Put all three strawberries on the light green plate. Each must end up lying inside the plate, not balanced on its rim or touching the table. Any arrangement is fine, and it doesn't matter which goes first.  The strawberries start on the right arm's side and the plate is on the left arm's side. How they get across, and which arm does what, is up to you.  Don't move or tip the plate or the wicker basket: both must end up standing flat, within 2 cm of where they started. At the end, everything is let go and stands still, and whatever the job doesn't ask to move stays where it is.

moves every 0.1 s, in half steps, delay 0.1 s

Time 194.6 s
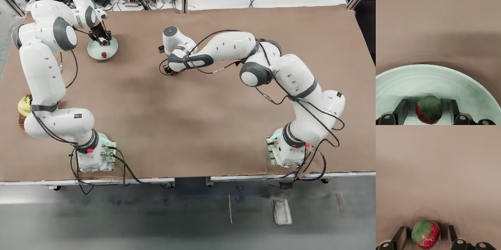C570 R482784444502600502592498538052e574674380 L364782501501600499600499502053e366657398

R497490492495504503500 L499490510
R499478496 L499472510
R501468497 L500454507
R505446497498502501500 L512426497499496503500
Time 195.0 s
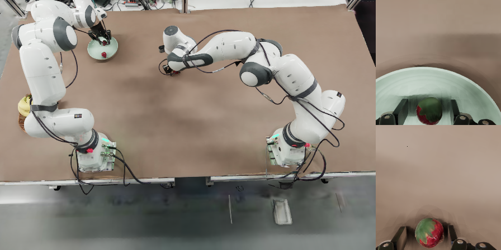C570 R481783444500600501593500536052e574673380 L364780504501600501600499502053e366656398

R510426493497506499500 L524398482497494502500
R523418492498506497512 L548400461497492502512
R536416489497508495512 L569410445497490502512
R545426485497508495511 L576432433495490503510
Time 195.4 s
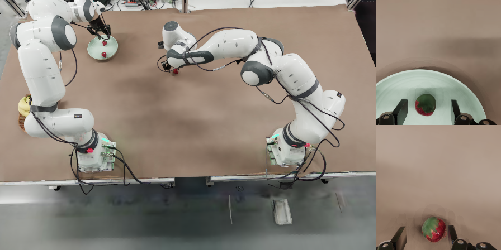C570 R480775445498600502594501534063e575670379 L368770505501600502600499503065e368652395

R559438480495508496500 L581460420494490502500
R571446477494506494500 L582476414494490502500
R576452476494506494500 L576484416495488503500
R581458478495506496500 L577486420497488502500
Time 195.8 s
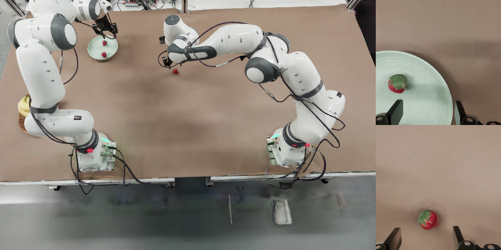C570 R484768446499600502595501531064e578663378 L381767498501600500600499506064e373646391

R584462478496508498500 L580486421499488503500
R583466477496508498500 L575484424499490503500
R584470475496508498500 L576484423499490503500
R585472473497506499500 L578482422499490503500
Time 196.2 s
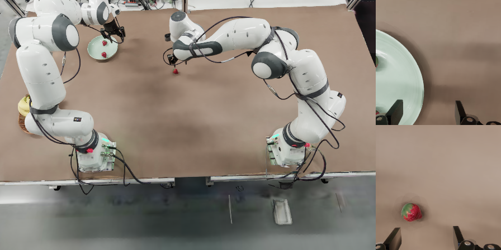C570 R493765446500600501596500528064e582655377 L393768491501600500600499509064e377643388

R582474472497506499500 L576482426501490502500
R585474473497506499500 L577482425501490502500
R585474473497506499500 L576484423501488502500
R581474473497506499500 L573484425499490503500
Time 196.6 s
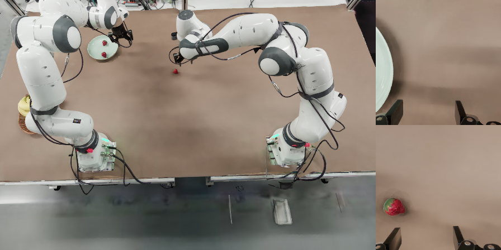C570 R501763446500600501597500525064e587648376 L406768484501600500599499513064e381640385

R582474472497506499500 L573484425499490503500
R582472472497506499500 L576482426499490503500
R579474472498506501500 L571482429502490503500
R582474472498506501500 L571484427502490503500
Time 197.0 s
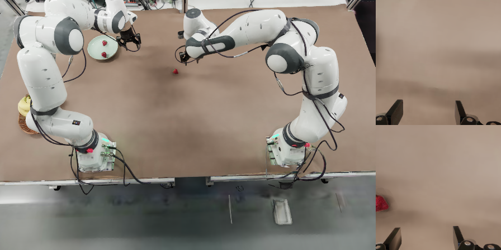C570 R510761445500600500598500521064e591643374 L418768477501600499599499516064e386638383

R582474472 L571484427502490503500
R581474470497504499500 L567484427501490504500
R581474470497504499500 L568484429501490504500
R581472470498504501500 L568484429501490504500
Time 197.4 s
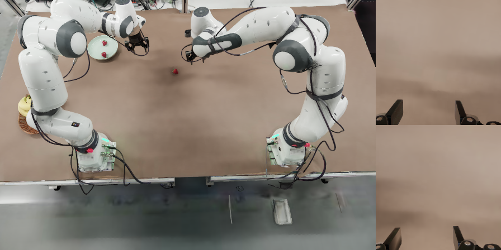C570 R519759445501600500599499517064e596638372 L431769470502600499598499520064e390637380

R577474471498504501500 L565484431502492503500
R578474470 L565484431502492503500
R580474469498502501500 L566484430503492505500
R577474471498502501500 L561484433503490505500
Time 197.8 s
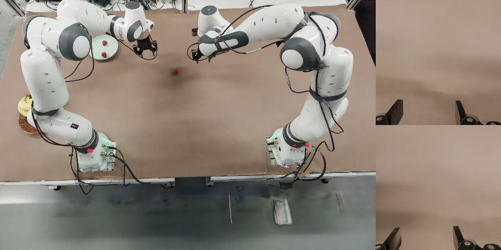C570 R527757445501600500599499513064e600634370 L444769463502600498597498523064e394636378

R578474470498502501500 L564484434503490505500
R579474472 L564484434503492505500
R577476471498500501500 L559484437503492505500
R578476470498500501500 L561486436503492505500
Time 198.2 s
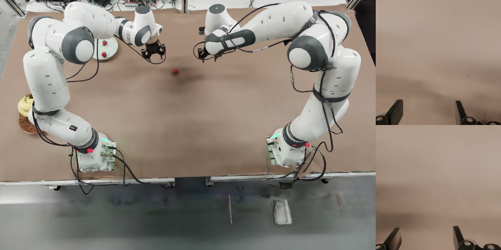C570 R537755445501600500600499508064e605629367 L458769455502600498596498527064e399636376

R578476470498500501500 L562488438504492507500
R576476469 L560490441504492507500
R576476469499498503500 L562490442504492507500
R574476470499498503500 L563492446503492505500
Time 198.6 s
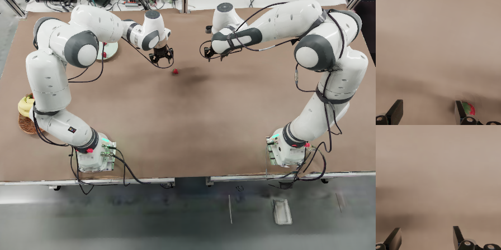C570 R544754445501600500600499505064e608627365 L468769448502600498596499530064e402636373

R570476468499498503500 L558492454503494505500
R558480469 L543494467503494505500
R551480469498496501500 L537496476504494507500
R545482470 L528498481504494507500
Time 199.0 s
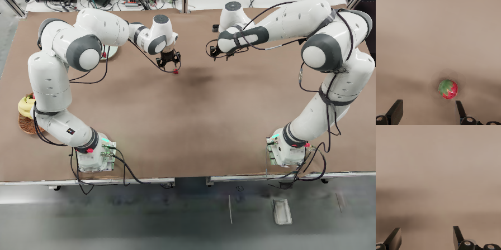C570 R551752444501600500600499502064e612624362 L477768441502600498595498532064e406636371

R542484472498496501500 L527500482504496507500
R539486472 L523502485503496505500
R536486474 L520502487502496506500
R532488472 L515502490502496506500
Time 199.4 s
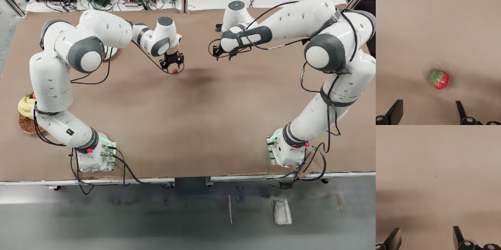C570 R554751444501600500600499501064e613623361 L481768439503600499594498533064e407637371

R530486473499494503500 L512500490502496506500
R530486473 L512500490502496506500
R530486473499496503500 L513500487502496506500
R530486473 L513500487503496508500
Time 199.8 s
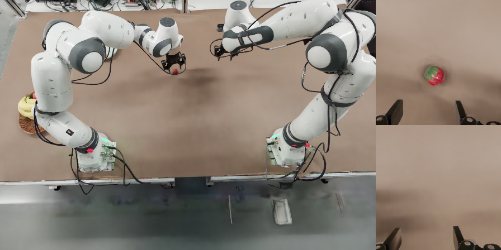C570 R556751444501600500600499500064e614623360 L483769438503600499594498534064e408637370

R527488475 L508500490503496508500
R522488476498494501500 L502500492503498508500
R520490475498494501500 L497498495502498506500
R517490475498494501500 L493498497502498506500
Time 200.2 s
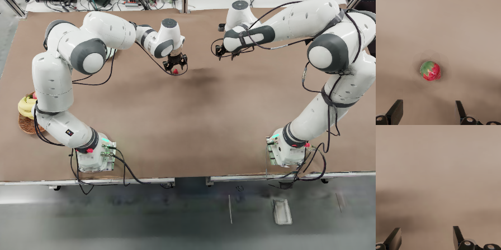C570 R557751444501600500600499499064e615622360 L485769437503600499594498535064e409637370

R517490475498494501500 L493498497502498506500
R517490475498494501500 L493498497502498506500
R517490475498494501500 L493498497502498506500
R517490475498494501500 L493498497502498506500
R516490477499494503500 L498498497
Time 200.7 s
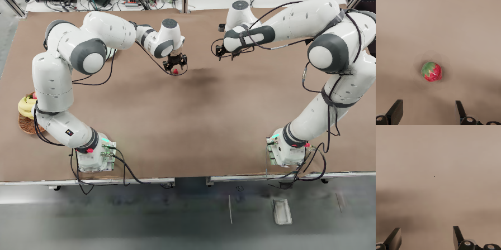C570 R558750442501600499600499501064e616622359 L484769437501600500593499535064e409637370

R512490482 L501498497
R507492488
R501496494
hold
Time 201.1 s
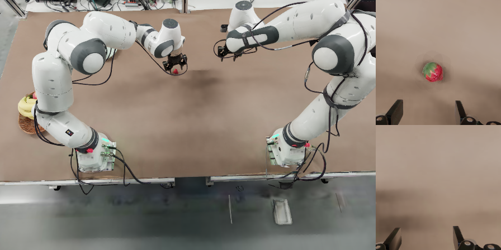C570 R560749441500600499600500501064e617621357 L484769437500600500593500536064e409637370

R496502501
R496502501
R496502501
hold
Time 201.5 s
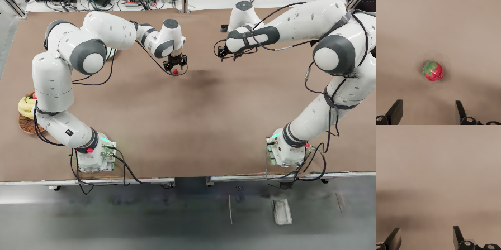C570 R559749440500600500600500502064e617621357 L484769437500600500593500536064e409637370

hold
hold
hold
hold
hold
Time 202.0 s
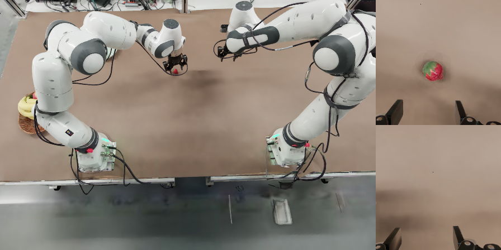C570 R559749440500600500600500502064e617621357 L484769437500600500593500536064e409638370

L493508519500486500500
L488516537500474500500
L484534549500466500500
L485546550500464500500
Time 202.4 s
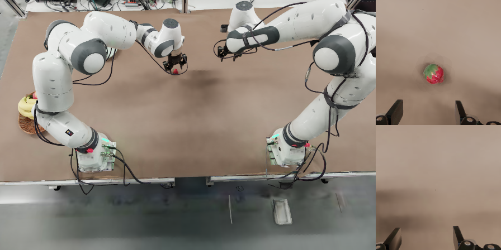C570 R559749440499600500600501502064e617621357 L483770440500600500590500544064e410639371

L491552544499468498500
L499546534499474498500
L507540524499476496500
L510532515501478494500
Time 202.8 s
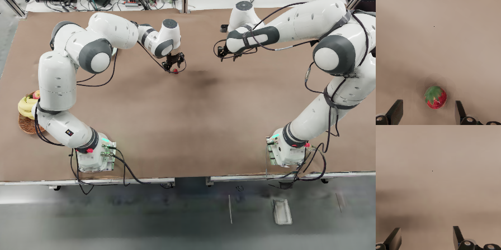C570 R559749440499600500600501502064e617621357 L480777445497600500582502558064e412643375

L509526511501480494500
L509524506501482494500
L509522506501484494500
L509522506501488494500
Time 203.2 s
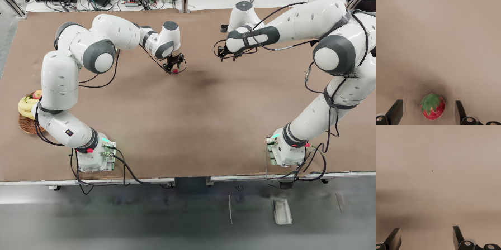C570 R559749440499600500600501502064e617621357 L480780445498600500577502563064e413645376

L509522506501492494500
L509518506501494494500
L509512506501496494460
L509506506501496494460
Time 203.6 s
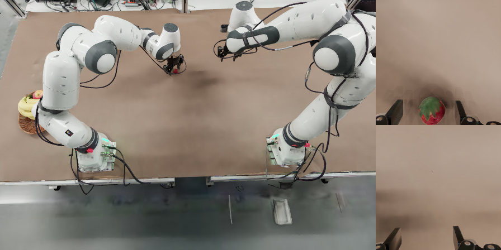C570 R559749440499600500600501502064e617621357 L481783445498600500576502565054e414646376

L509502506501496494460
L509502506501496494460
L508502504501496494469
L508504504499496496474
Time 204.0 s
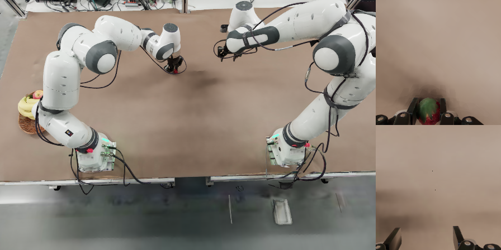C570 R559749440499600500600501502064e617621357 L481782445498600500576502565027e414647377

L508504504499496496474
L506504506499498496474
L505504504
L505504504
L505502504
L505502504
L505502504
L505502504
L504504502
L504504502
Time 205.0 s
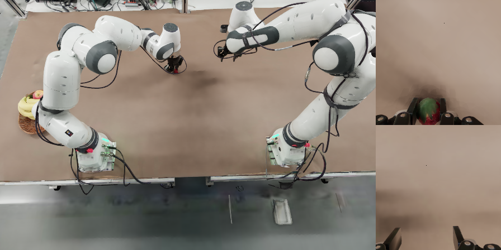C570 R559749440499600500600501502064e617621357 L481782446498600499575502566027e414647377

L504504502
L504502502
L505502504
L502502503
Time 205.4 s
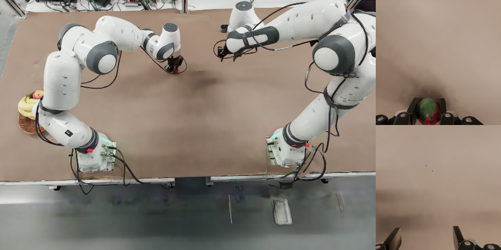C570 R559749440499600500600501502064e617621357 L481783446499600499575501567027e414647376

hold
hold
L501484502
L501468502
L489432505502506499490
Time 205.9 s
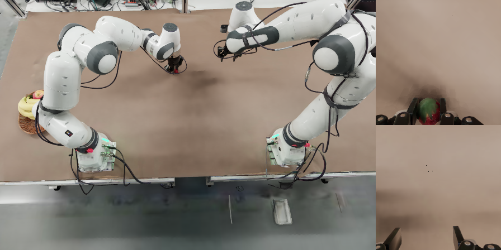C570 R559749440499600500600501502064e617621357 L482782446499600499575501566027e414646376

L476402507502512499490
L443398509500514500490
L418406511498514501490
L402428507497512502490
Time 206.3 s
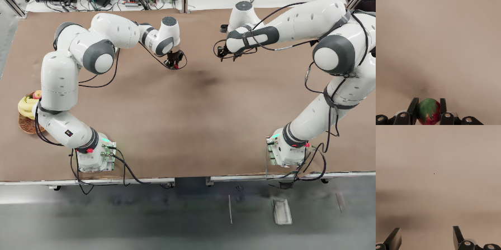C570 R559749441499600500600501502064e617621357 L480771451500600502579499562027e411643375

L389454506496512501490
L385474504496512501490
L390482501496514501490
L391486502496514501490
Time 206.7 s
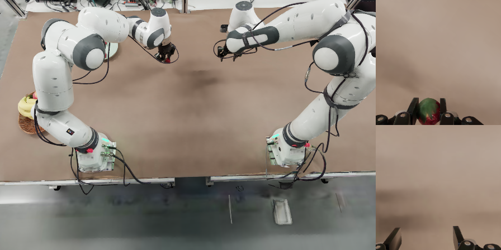C570 R559749441499600500600501502064e617621357 L466768456500600501582500557027e405638374

L394484503497514499490
L400482504499512498490
L398482505499512498490
L396480506499514498490
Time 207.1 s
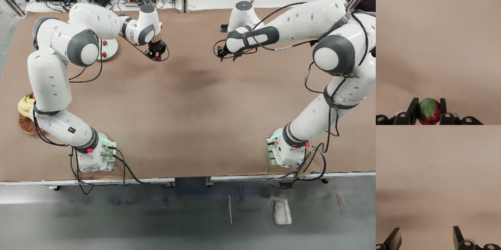C570 R559749441499600500600501502064e617621357 L452768461499600500586501551027e400637376

L401480506499514498490
L399482507501512497490
L399482507501512497490
L402482505501512497490
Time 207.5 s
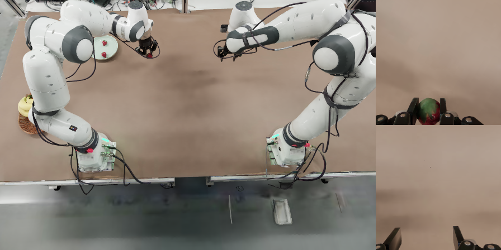C570 R559749441499600500600501502064e617621357 L439768466499600500589501546027e395636377

L402482505501514497490
L403482506501514497490
L407482504501514497490
L405482505501512497490
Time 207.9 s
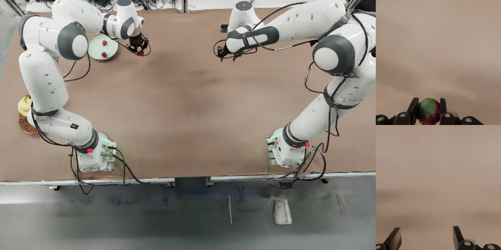C570 R559749441499600500600501502064e617621357 L425768470499600500592501539027e390635378

L403484506499512498490
L408484506500512500490
L406482507500514500490
L407482508499514498490
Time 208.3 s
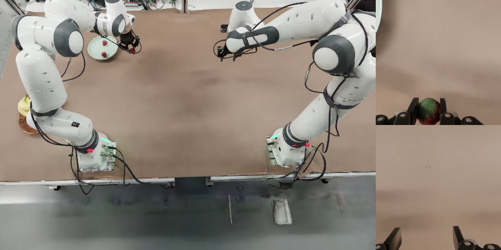C570 R559749441499600500600501502064e617621357 L411768475499600500594501534026e385635380

L411482511501514497490
L409482515501514497490
L408482517499514498490
L414484518499512498490
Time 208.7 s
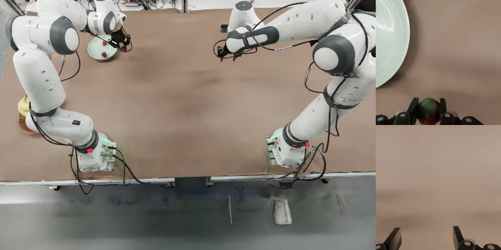C570 R559749441499600500600501502064e617621357 L398767478499600500596501527026e381635381

L412486520499512498490
L413490521496512498490
L416494522496512498490
L414498526496514498490
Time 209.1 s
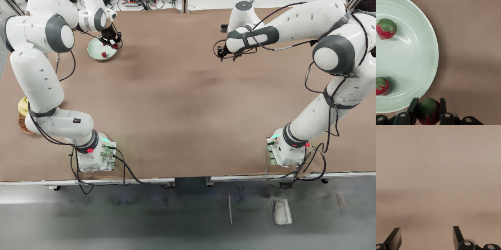C570 R559749441499600500600501502064e617621357 L383765483499600501598501520026e376636382

L412502527496514498490
L415504527496514498490
L415514527496512498490
L416522529496512498490
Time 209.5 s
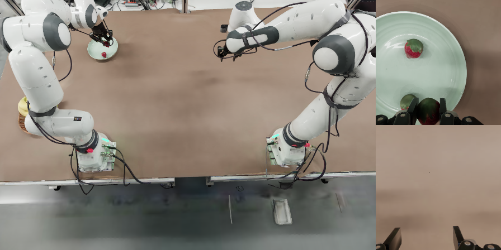C570 R559749441499600500600501502064e617621357 L369766487499600501599501514027e371639385

L422528527496512498490
L438548522496514498490
L450564519496514498490
L472566512498514497490
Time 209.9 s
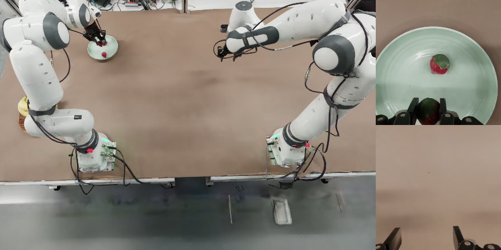C570 R559749441499600500600501502064e617621357 L359772490499600500600501507027e368643389

L485562510499512498490
L494546509501510497490
L499532506501506497490
L499518506
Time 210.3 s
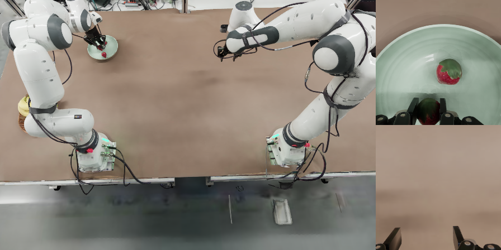C570 R559749441499600500600501502064e617621357 L358780491499600499600501503027e367648392

L501510504
L501504504501502497526
L499500503501500497526
L499500503501500497526
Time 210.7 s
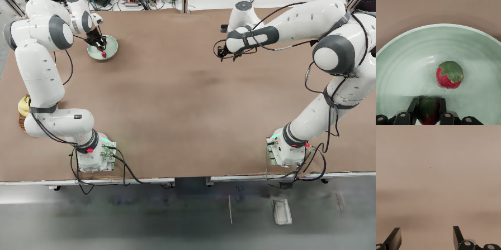C570 R559749441499600500600501502064e617621357 L358781491499600499600501503035e367649393

L499500503501500497517
L501500502501500497505
hold
hold
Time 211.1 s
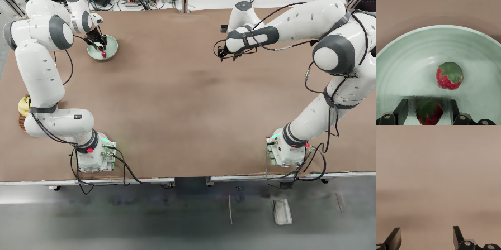C570 R559749441499600500600501502064e617621357 L358781491499600499600501503052e367649393

hold
hold
hold
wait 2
L496482501
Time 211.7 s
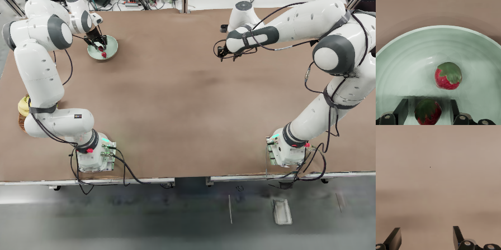C570 R559749441499600500600501502064e617621357 L358781491500600499600500503052e366649393

L497462499
L499426496
L503392486
L507362471498502501512
